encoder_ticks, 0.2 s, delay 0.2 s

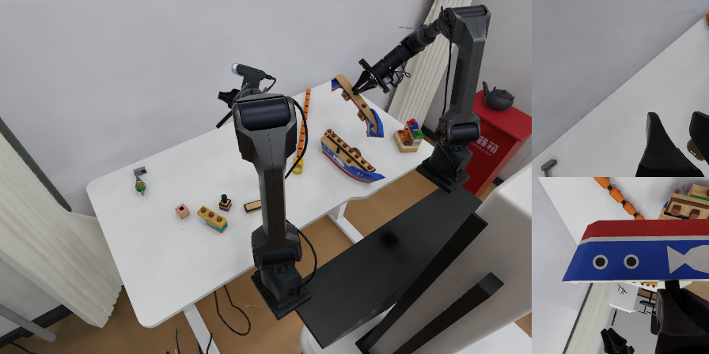R joints -27 115 -65 56 69 22, 361 -307 238, 23 74 -64, -95 2 -31, 12. L joints -23 98 -61 47 3 -25, 441 106 321, 73 -32 -61, -58 -76 -29, 32. Camera -257 508 932, 53 -37 -77, -57 -82 0
1738,3356,1306,2687,2833,2297,12,1790,3165,1351,2585,2078,1760,32

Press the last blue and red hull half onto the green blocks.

1689,3409,1355,2647,2882,2259,0,1790,3165,1351,2585,2078,1760,32
